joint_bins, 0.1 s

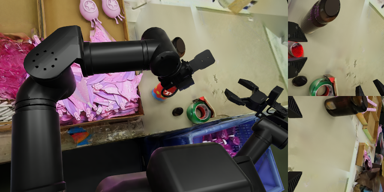R joints 14 -30 -57 -104 2 34 85, 379 -570 156, 73 36 -58, 46 -89 3, 108. L joints -86 5 -78 -92 114 58 41, 377 -249 216, 26 -54 -80, -91 -42 0, 34. Camera 152 196 859, 21 -38 -90, -9 -92 37

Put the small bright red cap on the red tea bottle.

128 128 128 128 128 128 128 255 128 128 128 128 128 128 128 39
